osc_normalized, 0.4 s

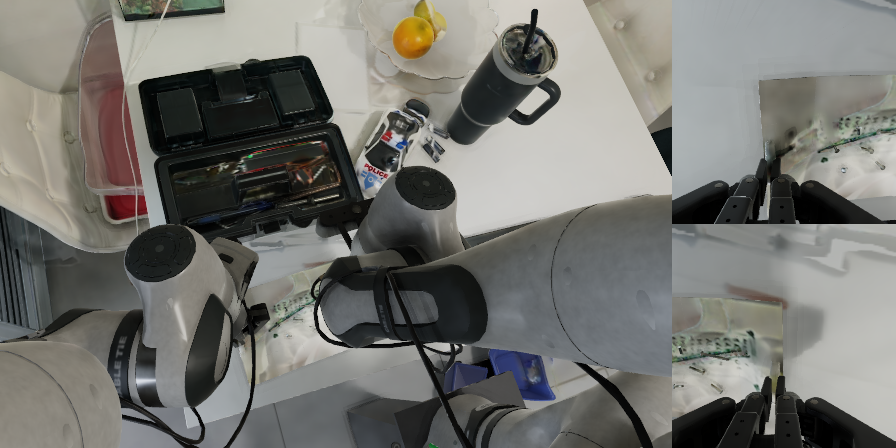R 279 -183 38, -16 11 -98, 5 -99 -12, 8. L 268 16 35, -20 -14 -97, 4 -99 13, 8. Camera 192 12 861, 25 -24 -94, -30 -94 16

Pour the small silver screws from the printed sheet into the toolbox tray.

[0.001, 0.093, 0.218, 0.194, 0.004, -0.003, 0.99, 0.002, -0.096, 0.223, -0.188, 0.003, -0.004, 0.99]
